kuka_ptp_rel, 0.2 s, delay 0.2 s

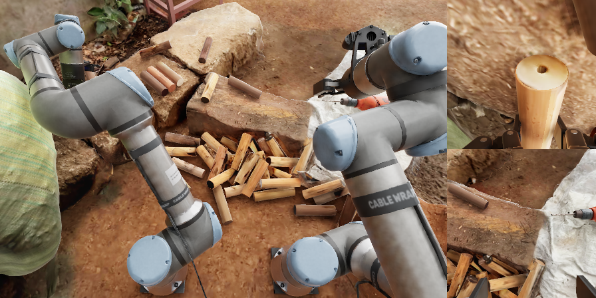R joints -71 -53 -112 -77 80 16, 377 -273 440, 50 -1 -87, 0 -100 1, 88. L joints -54 -136 -53 -109 115 29, 556 586 155, -59 10 -80, -2 -99 -10, 35. Camera -96 20 964, 50 0 -86, 0 -100 0

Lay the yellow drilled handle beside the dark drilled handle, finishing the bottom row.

L: PTP_REL {A1 -0.03, A2 0.39, A3 1.77, A4 -2.16, A5 0.00, A6 -0.03}
L: GRIP(0.0)
